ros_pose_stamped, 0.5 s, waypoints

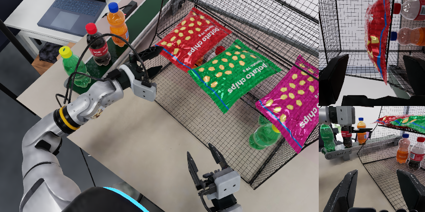R 261 -34 180, 56 83 0, 83 -56 -1, 53. L 394 179 239, 95 -31 -7, -7 0 -100, 68. Camera 103 -24 684, 36 25 -90, 57 -82 0
right_pose: {position: {x: 0.2613, y: -0.0342, z: 0.1797}, orientation: {x: -0.625, y: -0.331, z: -0.623, w: 0.336}}
right_gripper: {position: 0.0525}
left_pose: {position: {x: 0.3943, y: 0.1786, z: 0.2395}, orientation: {x: -0.435, y: 0.587, z: -0.558, w: 0.393}}
left_gripper: {position: 0.0680}

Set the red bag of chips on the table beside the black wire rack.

right_pose: {position: {x: 0.2613, y: -0.0341, z: 0.1797}, orientation: {x: -0.624, y: -0.330, z: -0.623, w: 0.336}}
right_gripper: {position: 0.0531}
left_pose: {position: {x: 0.4470, y: 0.1626, z: 0.2242}, orientation: {x: -0.438, y: 0.593, z: -0.550, w: 0.392}}
left_gripper: {position: 0.0667}
